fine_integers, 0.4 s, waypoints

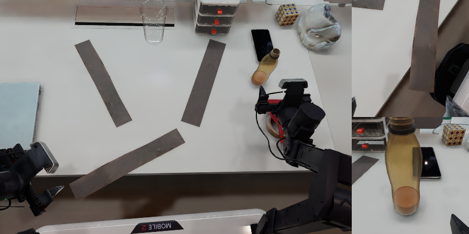R 414 -389 111, 96 0 -28, 0 -100 -1, 86. L 174 250 164, 37 -46 -80, -83 -56 -6, 86. Camera -3 10 859, 41 -10 -91, -8 -99 7
41385,-38915,11077,-25077,112,-18794,8640,17357,24950,16443,24376,-13203,8447,8640

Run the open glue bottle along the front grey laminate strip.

41412,-38724,11170,-24999,4,-18817,8640,15404,24076,16421,23814,-14786,6135,8640
